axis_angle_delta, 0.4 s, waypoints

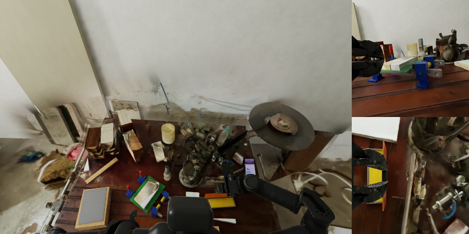R 345 -225 96, 24 3 -97, 13 -99 0, 26. L 190 276 100, 98 -13 -17, -15 15 -98, 0. Camera -92 34 1226, 68 4 -74, 7 -100 1

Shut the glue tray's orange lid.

right position: -2.5 -0.7 0.0; rotation: 0.19 -0.98 -0.07 4.9; gripper: 2.3
left position: -0.1 0.0 -0.1; rotation: -0.30 -0.09 -0.95 0.7
